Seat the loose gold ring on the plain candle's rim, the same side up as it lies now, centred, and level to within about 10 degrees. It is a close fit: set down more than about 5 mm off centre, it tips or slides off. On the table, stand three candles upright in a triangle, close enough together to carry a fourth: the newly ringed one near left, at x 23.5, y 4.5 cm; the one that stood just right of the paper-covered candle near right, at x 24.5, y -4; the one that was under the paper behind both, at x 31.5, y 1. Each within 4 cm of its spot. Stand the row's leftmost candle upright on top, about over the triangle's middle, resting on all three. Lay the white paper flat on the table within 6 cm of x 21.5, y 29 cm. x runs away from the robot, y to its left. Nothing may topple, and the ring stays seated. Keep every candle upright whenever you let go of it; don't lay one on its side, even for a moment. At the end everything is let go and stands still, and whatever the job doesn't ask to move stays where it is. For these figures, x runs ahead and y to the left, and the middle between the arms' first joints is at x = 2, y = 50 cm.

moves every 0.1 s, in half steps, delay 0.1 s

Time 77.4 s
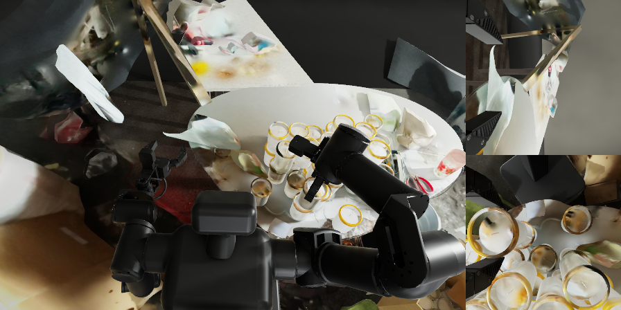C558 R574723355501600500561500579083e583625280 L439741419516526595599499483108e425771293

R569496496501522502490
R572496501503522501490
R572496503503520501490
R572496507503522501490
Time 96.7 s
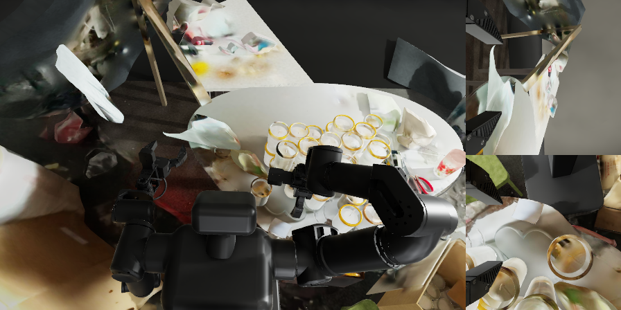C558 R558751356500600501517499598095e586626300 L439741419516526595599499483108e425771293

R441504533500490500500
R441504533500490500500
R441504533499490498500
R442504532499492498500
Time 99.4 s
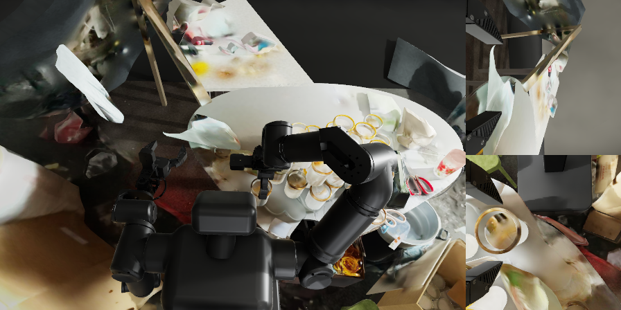C558 R529754373500600500503500600095e572629329 L439741419516526595599499483108e425771293

R501510497e515512513
R498510496
R499508498
R499508498
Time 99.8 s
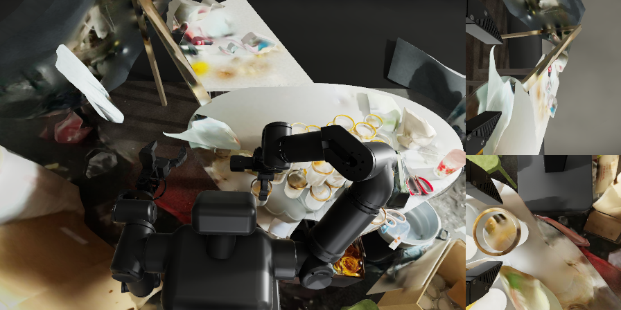C558 R530755373500600500503500600095e573631331 L439741419516526595599499483108e425771293

R499510498
R501508497
R501510497e510510511
R502512499e511512513
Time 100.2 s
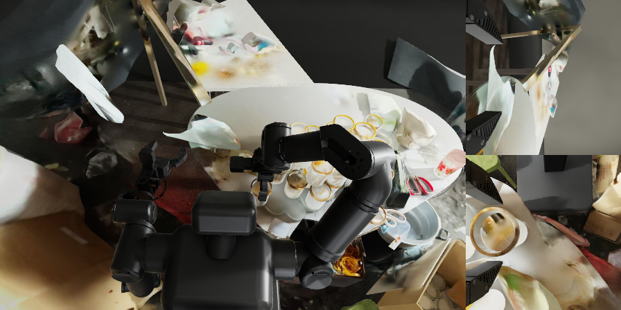C558 R530757373500600500503500600095e574632332 L439741419516526595599499483108e425771293

R499508498
hold
hold
hold
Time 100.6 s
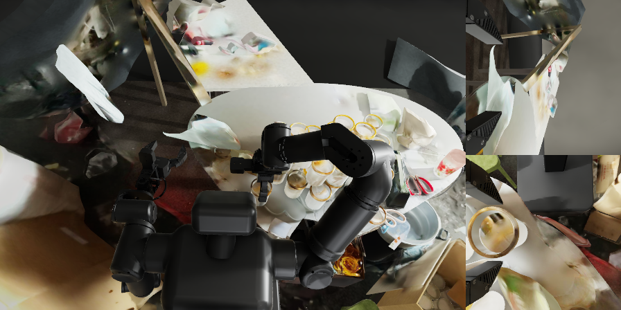C558 R530758373500600500503500600095e574633334 L439741419516526595599499483108e425771293

R500498500500500500473
R500500500500500500473
R500500500500500500478
R500500500500500500487
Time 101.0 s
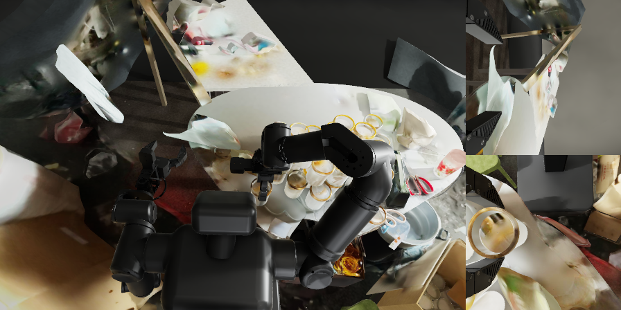C558 R530758373500600500503500600083e575633334 L439741419516526595599499483108e425771293

R500500500500500500487
R500500500500500500487
R504484498
R507470497500504500490
R518452496503514501490
R529444491503520501490
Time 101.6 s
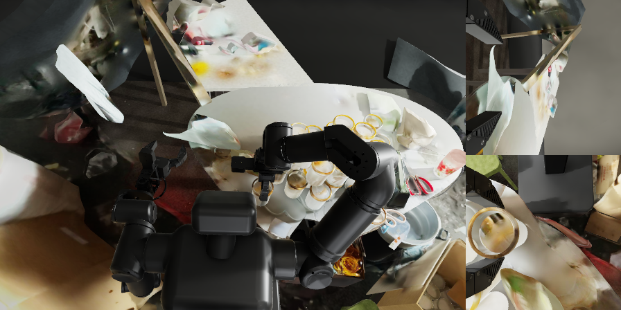C558 R531755372500600499506501600083e576631331 L439741419516526595599499483108e425771293

R536440487503524501490
R536440487503526501490
R536440487503524501490
R536440487503524501490
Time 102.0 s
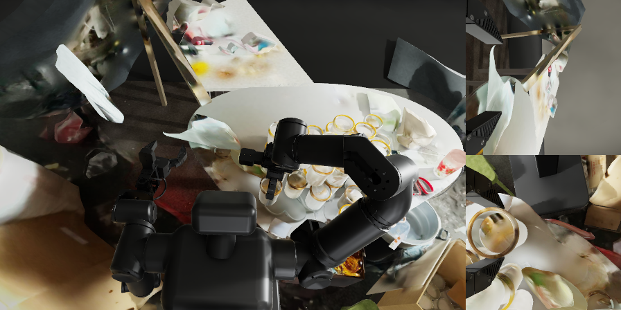C558 R539743368500600499524501597083e581628318 L439741419516526595599499483108e425771293

R536440487503524501490
R535440490503524501490
R539442488504526500490
R540444487504528500490e505492437
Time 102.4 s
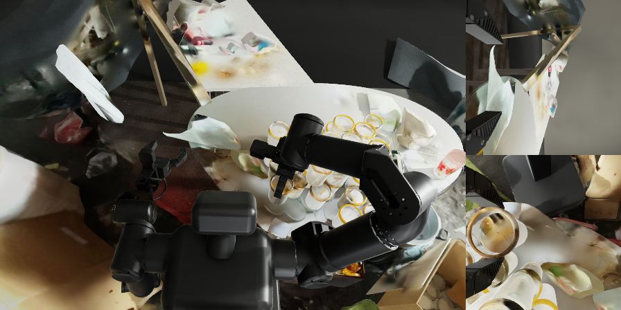C558 R547732364500600499541501591083e585626306 L439741419516526595599499483108e425771293

R547454482503528501490
R553462481503528501490
R558476477501526502490
R558484477503526501490
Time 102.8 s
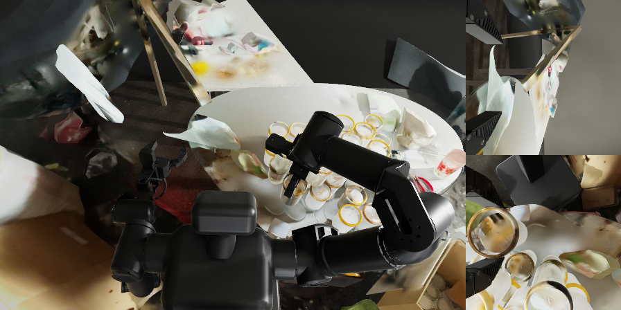C558 R556725360501600499556500583083e587626297 L439741419516526595599499483108e425771293

R560492473503526501490
R559494471501526502490
R560496473501526502490
R561498475503526501490e508510452
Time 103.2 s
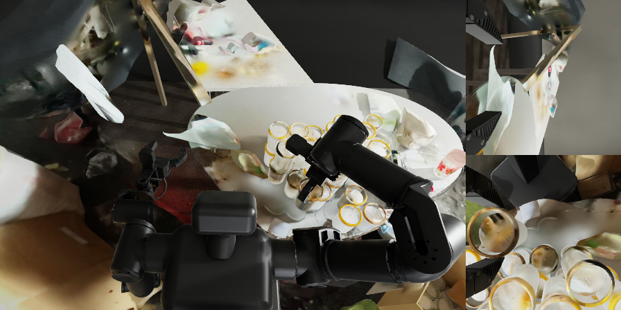C558 R569724354500600499570500571083e592629288 L439741419516526595599499483108e425771293

R563498479502526499490e502508454
R567496483502526499490
R568496489500526500490
R568496494501526502490e497504475
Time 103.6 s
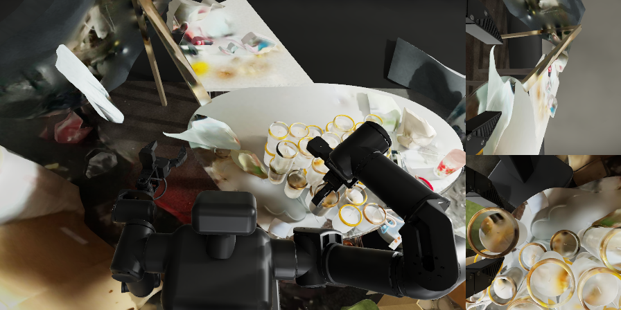C558 R583724349501600499583500556083e594631280 L439741419516526595599499483108e425771293

R567496496503526501490e488498479
R571496499502528499490
R571496504502526499490
R571498505502526499490
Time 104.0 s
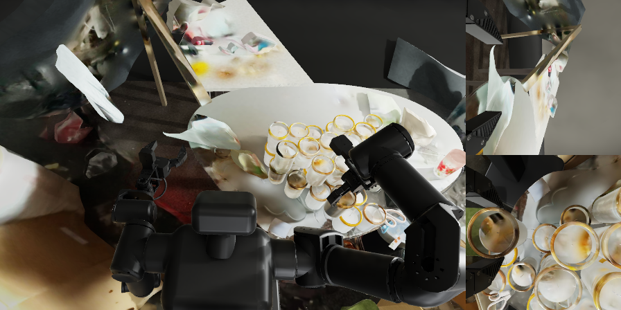C558 R595724349500600500591500542083e594632278 L439741419516526595599499483108e425771293

R569500509501526502490e490490511
R570498511500526500490e487486520
R570498506499524498490
R559500507500518500490
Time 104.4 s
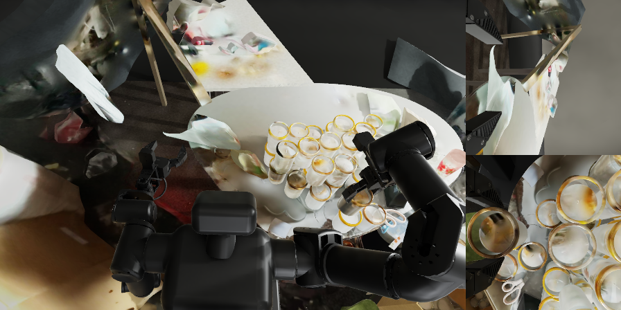C558 R609724350500600500597500526083e594631280 L439741419516526595599499483108e425771293

R537502507500510500490
R529504504500510500490e494494514
R529504504500512500490e491492513
R528502502500512500490
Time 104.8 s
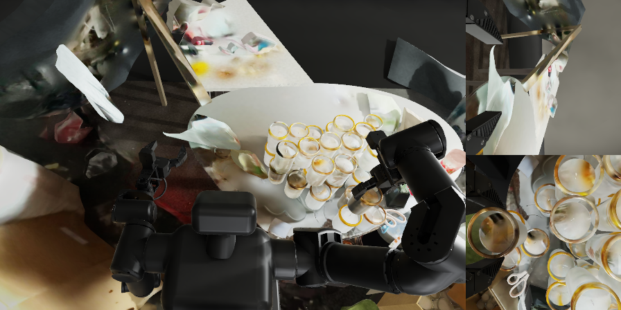C558 R616725352500600500598500518083e595631283 L439741419516526595599499483108e425771293

R521506503502512499490
R515508504502512499490
R512508501500510500490
R510504502500508500490
